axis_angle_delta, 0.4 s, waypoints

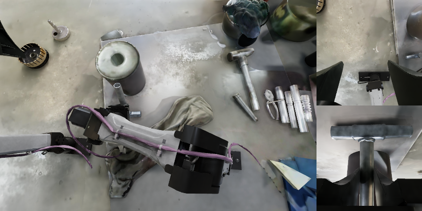R 181 75 85, 34 5 -94, -7 100 2, 26. L 275 378 304, 44 0 -90, 1 -100 0, 87. Camera 71 -99 630, 23 5 -97, 8 -100 -3

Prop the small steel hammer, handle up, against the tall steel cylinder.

right position: 1.1 0.3 -0.5; rotation: -0.97 -0.01 -0.24 2.5; gripper: 0.0
left position: 0.0 0.0 0.0
